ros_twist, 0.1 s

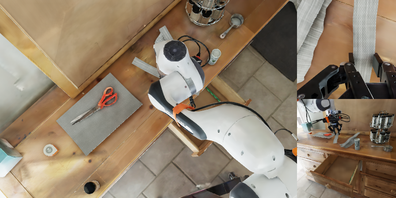R 676 95 86, 10 0 -99, -71 70 -7, 33. Camera 356 275 1160, 23 -8 -97, -31 -95 0

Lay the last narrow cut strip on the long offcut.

twist: {linear: {x: 0.160, y: -0.211, z: -0.002}, angular: {x: 0.06, y: -0.01, z: -1.07}}
gripper: {position: 0.000}
